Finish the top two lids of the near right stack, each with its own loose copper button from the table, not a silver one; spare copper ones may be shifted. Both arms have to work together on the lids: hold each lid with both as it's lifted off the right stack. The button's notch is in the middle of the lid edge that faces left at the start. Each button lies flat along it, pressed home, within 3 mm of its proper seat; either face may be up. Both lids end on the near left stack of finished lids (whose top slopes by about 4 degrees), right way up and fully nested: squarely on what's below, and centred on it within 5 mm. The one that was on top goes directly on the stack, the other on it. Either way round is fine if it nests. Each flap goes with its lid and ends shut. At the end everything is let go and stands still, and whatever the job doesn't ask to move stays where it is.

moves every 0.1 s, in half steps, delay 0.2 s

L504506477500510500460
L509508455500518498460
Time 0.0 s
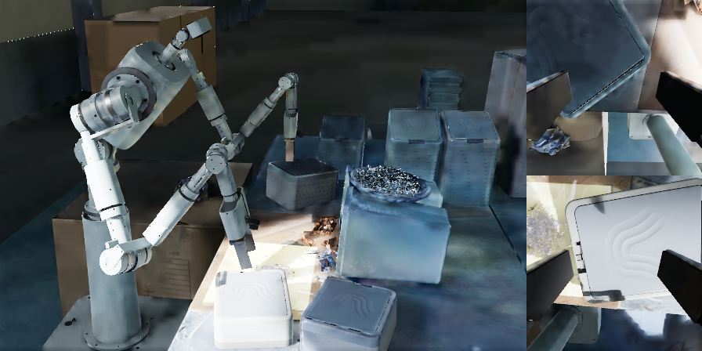C520 R490686598524597501490504401088e415676585 L528677797500600499489499401088e471664805

L512514428500528498466
L516520408500538500483
L517526398500540500494
L519530393500536498500
L519536391500532498500
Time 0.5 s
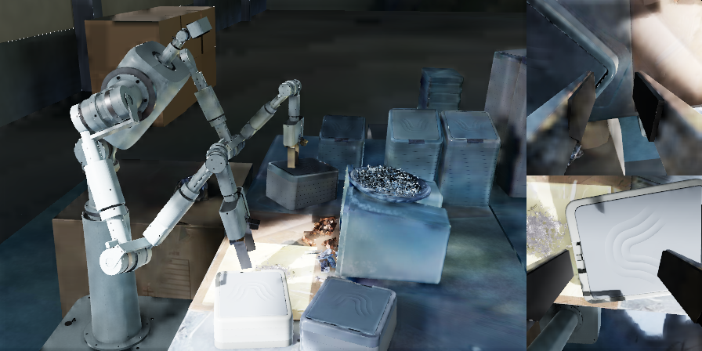C520 R490686598524597501490504401088e415676585 L530682781500600500464500407038e472664801

L519538391502530500500
L517542392502528500500
L519546391500524500500
L519548391500522500500
L518548389500522498500
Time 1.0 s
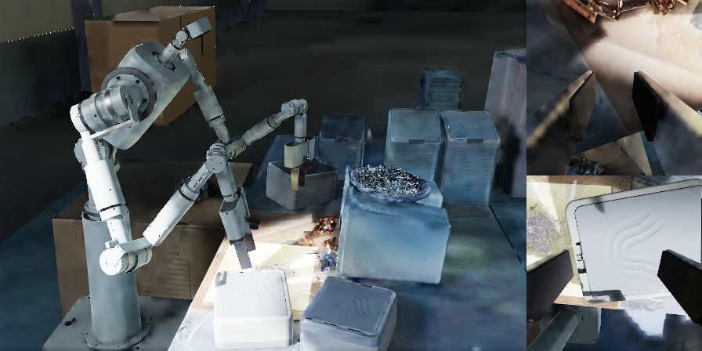C520 R490686598524597501490504401088e415676585 L534695751499600500438500422037e473662791

L518548389500522498500
L519548391500520500500
L519544395500520498500
L519542397500520498500e528452447
L516530422500514500500e528456459
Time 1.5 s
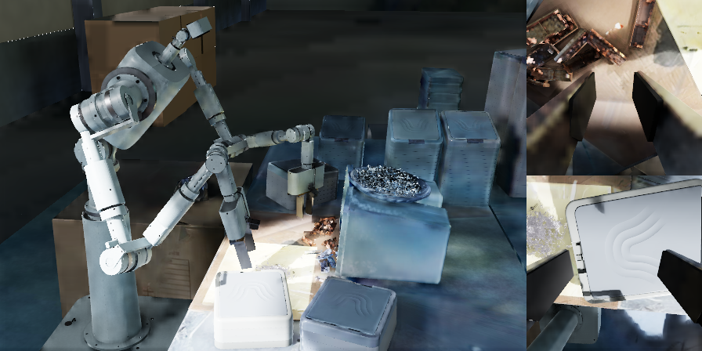C520 R490686598525597501490504401088e415676585 L538710722499600500423499436037e477657778

L515516448502510498500
L509502473
L505494489
L506492495
L506492497
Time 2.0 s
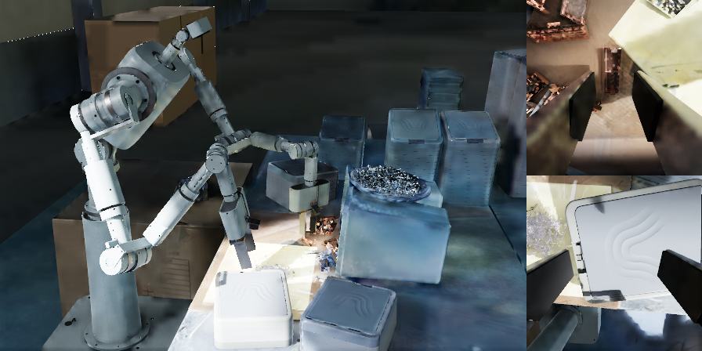C520 R490686598525597501490504401088e415676585 L539718706499600501417499445037e481649768

L506492497
L506494495
L504496498
L504496500
hold
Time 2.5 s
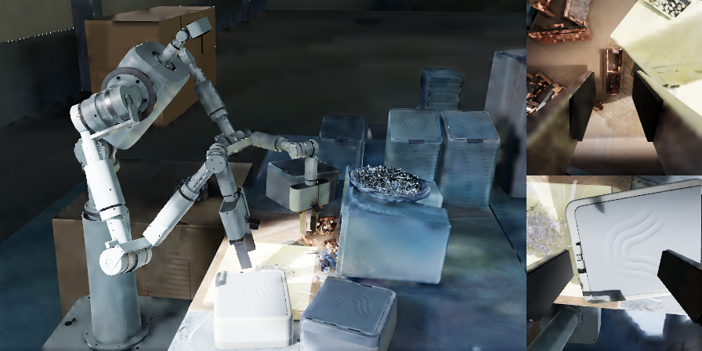C520 R490686598525597501490504401088e415676585 L540717706499600501417500445037e481649768

hold
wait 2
L500518498498506500500
L500534498498510500500
L498538500500506502500
L498536500500504502500
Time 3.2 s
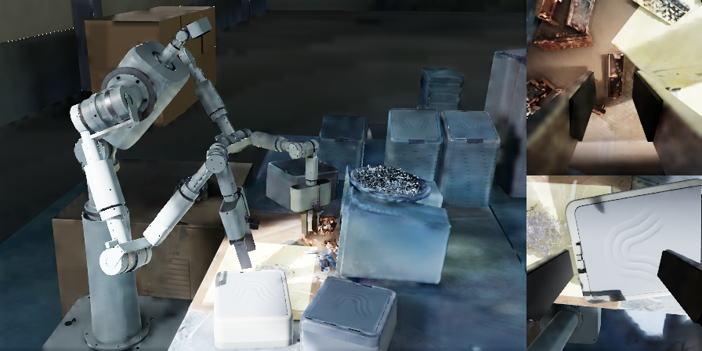C520 R490686598525597501490504401088e415676585 L541718705500600500415500447037e481649768

L498530500
L498528500
L498516500502500500472
L500504502502500500472
L500500500500500500489e507498507
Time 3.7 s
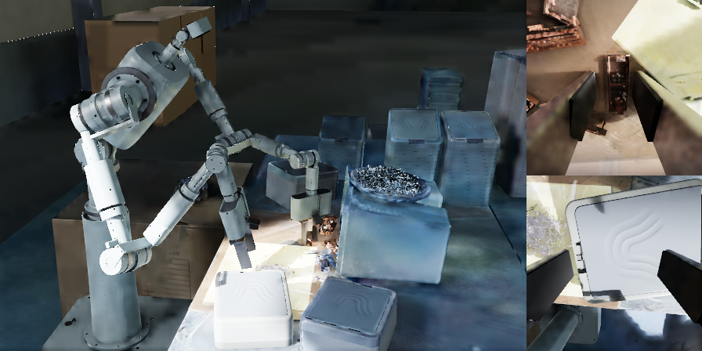C520 R490686598525597501490504401088e415676585 L541727706499600500414500449029e481649769

L500500500500500500493e507498507
L502500502500500500493
L500500500500500500493
R504498518510496497488 L498472498498502500490
R510498535520492496488 L498446498
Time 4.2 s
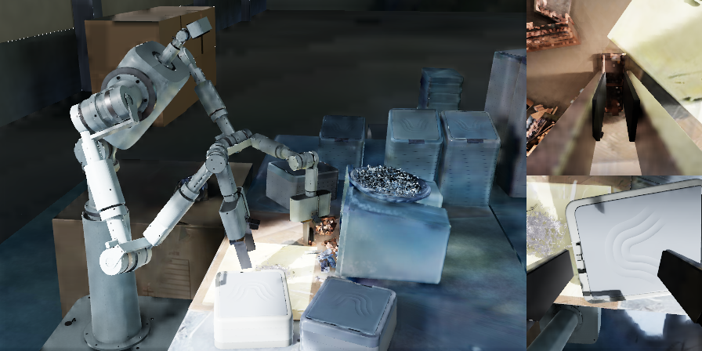C520 R490686598525597501490504401088e415676586 L541727706499600500414500450016e481650770

R514496559532486495500 L489432487481510488490
R518492578539480492500 L475424474463520478490
R519492584543480491500 L459440470453526473490
R519494586547480491500 L452456469446530470490
R520492588547478491500 L447460472445530472490
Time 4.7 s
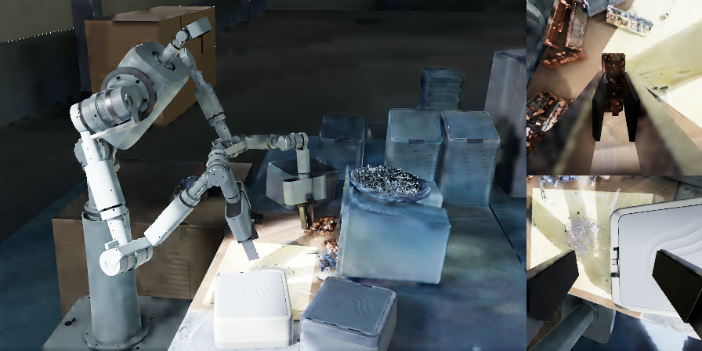C520 R494684612528591530504530405077e414678593 L538710701511597480409502459016e475659780

R520492588547478491500 L447458472447530472490
R521492588547480491500 L447460472447530472490
R520492588547480491500 L447460472447530472490
R520490588547478491500 L447460473447530472490
R520490588545478491500 L447460472447530472490
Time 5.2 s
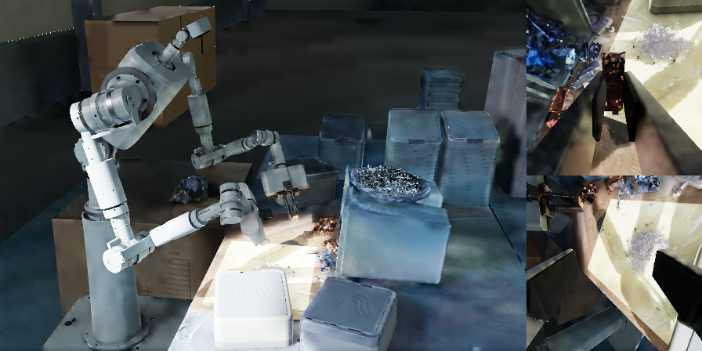C520 R499682637525565572527567430077e414680607 L525696691522567429402516485016e453675806

R520490588545480491500 L451464475451528473490
R520488588547478491500 L453466477455526477490
R519490582545478491500e529490529 L459468478459524478490
R518490576541480492500e535488524 L466470480462522480490
R514492557530486495500 L474472483466516487490
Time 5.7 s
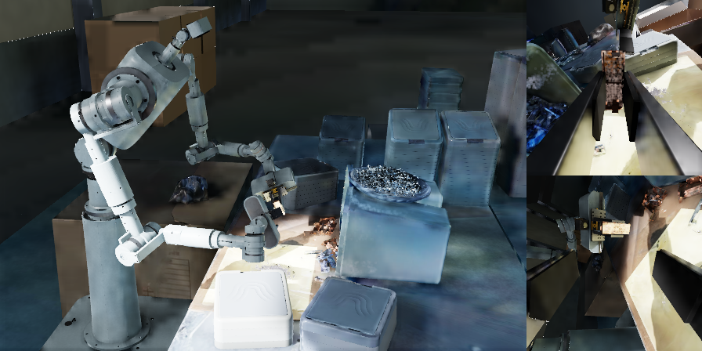C520 R504680661511525596545585473077e418679619 L512684683510519402408540498016e445676823

R510492541522490498500 L482474486473512491490
R504496520512496499500 L491486491487506495490
R502498504 L502496496
hold
hold
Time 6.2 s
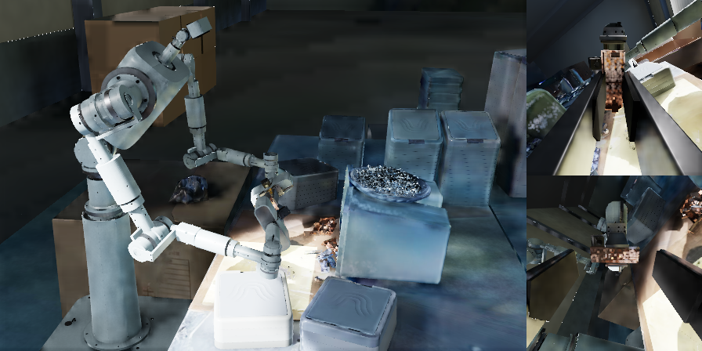C520 R507678672502503600549587496076e424676624 L507678679499495400413550499016e443678816

hold
R500502518
R500502536500500504500
R498500536
R499500530
R500500516500500502473
R498500504500500500473
